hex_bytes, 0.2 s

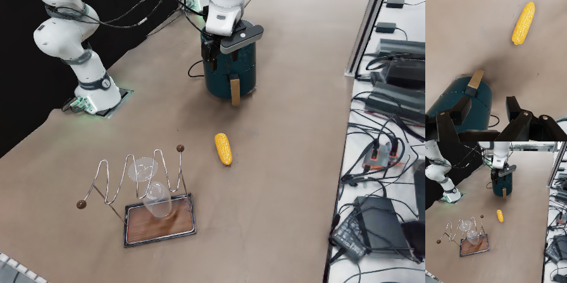R -8 460 742, -10 96 28, -87 5 -49, 57. Camera 724, -7 75 66, 100 10 0

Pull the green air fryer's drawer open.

83577B9138557A2946146
